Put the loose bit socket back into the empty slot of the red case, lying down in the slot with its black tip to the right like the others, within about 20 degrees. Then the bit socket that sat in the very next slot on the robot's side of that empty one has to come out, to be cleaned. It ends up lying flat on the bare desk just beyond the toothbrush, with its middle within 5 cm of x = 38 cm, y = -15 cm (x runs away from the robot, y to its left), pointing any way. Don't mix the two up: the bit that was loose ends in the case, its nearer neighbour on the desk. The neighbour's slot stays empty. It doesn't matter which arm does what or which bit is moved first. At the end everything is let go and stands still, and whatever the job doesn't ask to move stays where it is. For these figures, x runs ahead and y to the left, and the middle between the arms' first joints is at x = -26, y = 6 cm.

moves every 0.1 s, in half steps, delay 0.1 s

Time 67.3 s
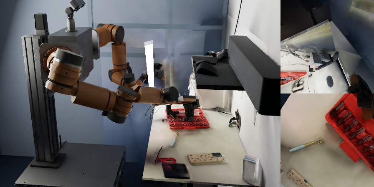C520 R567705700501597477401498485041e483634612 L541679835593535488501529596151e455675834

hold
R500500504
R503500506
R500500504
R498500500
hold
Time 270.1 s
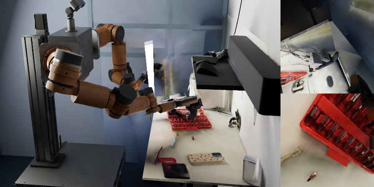C520 R577705706519598498402519501012e472653623 L541679835593535488501529596151e455675834

hold
R502500500
R504500500502502502500
R504500500504504500500
R504500502
R504502502500502500500
R504502500
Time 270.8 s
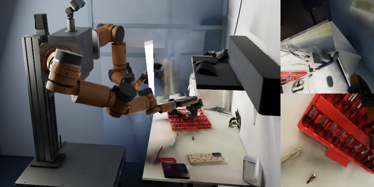C520 R578705706519598500402519503012e472652624 L541679835593535488501529596151e455675834

R504500500502502500500
R506500499504504500500
Re492498517
Re493500511
hold
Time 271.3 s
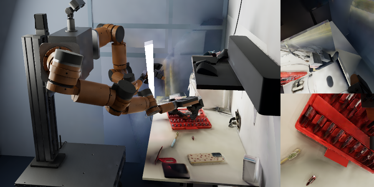C520 R579705706519598501402519506012e471651627 L541679835593535488501529596151e455675834

hold
hold
hold
hold
hold
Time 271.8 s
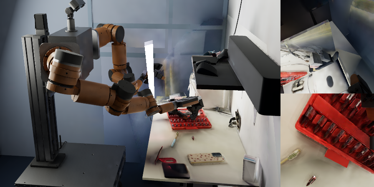C520 R579705706519598501402519506012e471651627 L541679835593535488501529596151e455675834

hold
R500502500
R500504500
hold
R500502500
R500504500
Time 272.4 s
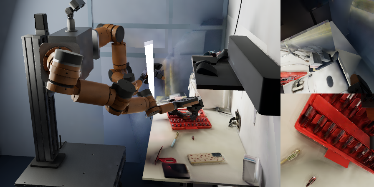C520 R579706706519598501402519506012e471651628 L541679835593535488501529596151e455675834

hold
hold
hold
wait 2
R500502500
R500502500
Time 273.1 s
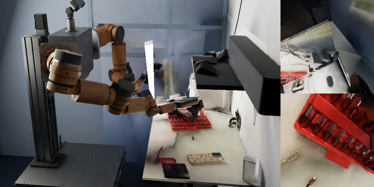C520 R579706706519598501402519506012e471651628 L541679835593535488501529596151e455675834

R500502500
R502504500
hold
hold
hold
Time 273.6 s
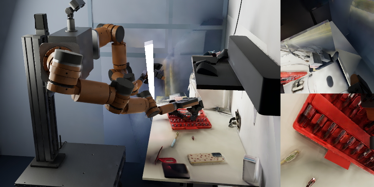C520 R579707706519598501402519506012e471650629 L541679835593535488501529596151e455675834

hold
R500502500
hold
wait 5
R500502500
hold
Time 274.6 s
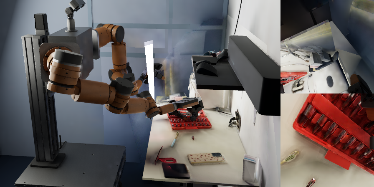C520 R579707706519598501402519506012e471650630 L541679835593535488501529596151e455675834

hold
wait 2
R500502500
R500504500
hold
hold
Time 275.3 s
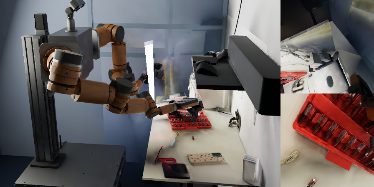C520 R579708705519598501402519506012e470650630 L541679835593535488501529596151e455675834

hold
hold
R500502500
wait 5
R502498500500500500506
R502496500500500500506
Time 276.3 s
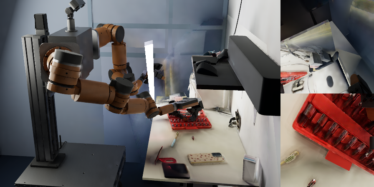C520 R579708705519598501402519506014e470650630 L541679835593535488501529596151e455675834

R502496500500500500507
R504496500500500500505
R504496500500500500507
R502496500500500500505
hold
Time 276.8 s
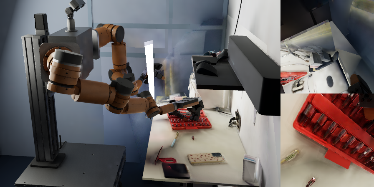C520 R579707705519598501402519506028e471650629 L541679835593535488501529596151e455675834

hold
hold
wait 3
R500496500
R498492498
R496486496
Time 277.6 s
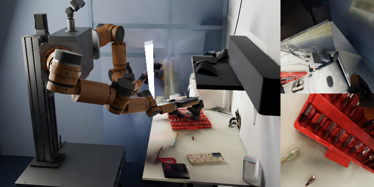C520 R579706705519598501402519505030e471651628 L541679835593535488501529596151e455675834

R496482496
R493480495
R489478493
R489480493
R489482493
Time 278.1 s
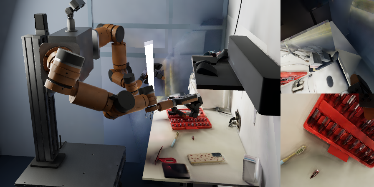C520 R577701704520598500402520505030e468655624 L541679835593535488501529596151e455675834

R494490497
hold
hold
hold
R495486494
R491472491
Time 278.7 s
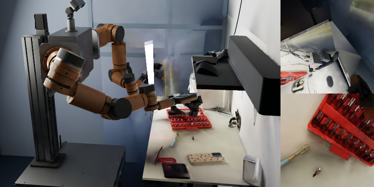C520 R576698703520598500402520505030e463657625 L541679835593535488501529596151e455675834

R473454475
R459438458502498502500
R443440424500500504540e412528524
R432438413500500502540
R431438405494496497540
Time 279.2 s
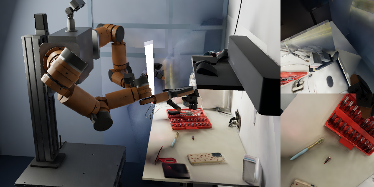C520 R567683692519598503402518504064e445660635 L541679835593535488501529596151e455675834

R432450411498496498530
R432450411500498498510
R432456409498498498500e463538442
R430462409e468540425
R429468407496498498500
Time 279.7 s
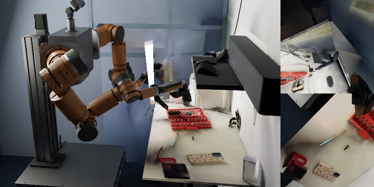C520 R547668668520598502402520500101e431670623 L541679835593535488501529596151e455675834

R433474421
R440476428498498498500
R458490448501498494500e523514192
R466510467495494492500e510494280
R476518486494492497500e501488395
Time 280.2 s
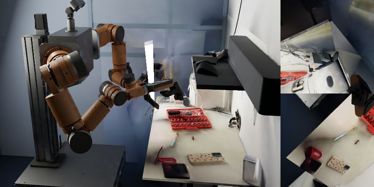C520 R534661651522598504402522500100e428676590 L541679835593535488501529596151e455675834

R497508492
hold
hold
hold
hold
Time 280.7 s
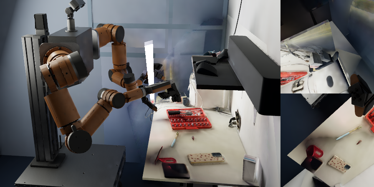C520 R532663650523597502403523497100e429675577 L541679835593535488501529596151e455675834

hold
hold
hold
hold
hold
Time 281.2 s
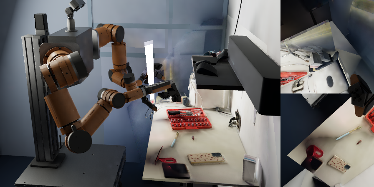C520 R532663650523597502403523497100e429675577 L541679835593535488501529596151e455675834

hold
hold
hold
hold
hold
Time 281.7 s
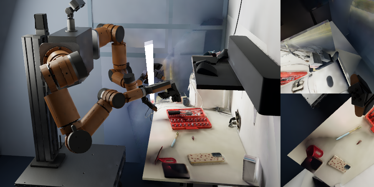C520 R532663650523597502403523497100e429675577 L541679835593535488501529596151e455675834

done
